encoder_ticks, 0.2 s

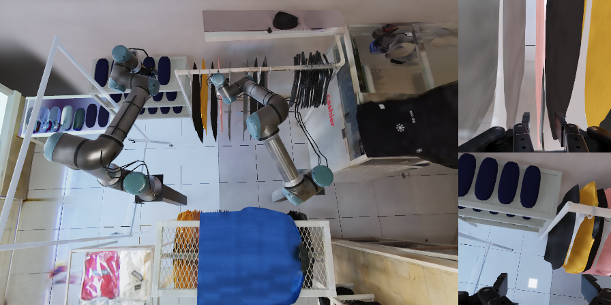R joints 253 -85 100 -117 -90 155, -584 -440 260, -20 6 -98, -14 99 9, 88. L joints -59 -27 62 -151 -105 28, -737 -43 -46, -49 0 -87, 1 -100 0, 34. Camera 200 -12 1492, -26 1 -96, 4 100 0
4928,1083,3189,712,1023,3808,88,1380,1746,2750,334,858,2361,34

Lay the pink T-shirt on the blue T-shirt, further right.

4928,1083,3189,712,1023,3808,88,1371,1769,2708,388,880,2362,34
